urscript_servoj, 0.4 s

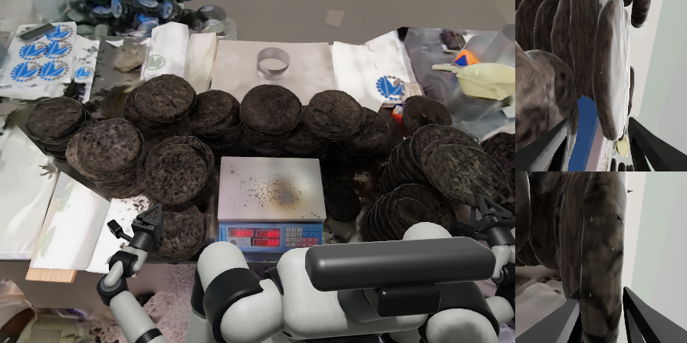R joints 34 7 81 -112 -30 -68 -36, 241 -499 350, 99 -7 -15, 15 -1 99, 30. L joints 44 27 48 -110 117 57 -5, 307 383 212, 92 -31 -23, 21 -7 97, 48. Camera -62 157 1079, 50 -7 -87, -6 -100 5
servoj([0.5988, 0.1153, 1.4172, -1.9475, -0.5231, -1.1837, -0.6362]) # right
rq_move(170) # right
servoj([0.7669, 0.4698, 0.8372, -1.9136, 2.0438, 0.9950, -0.0863]) # left
rq_move(120) # left

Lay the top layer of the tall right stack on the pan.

servoj([0.6031, 0.1215, 1.4195, -1.9443, -0.5121, -1.1873, -0.6213]) # right
rq_move(255) # right
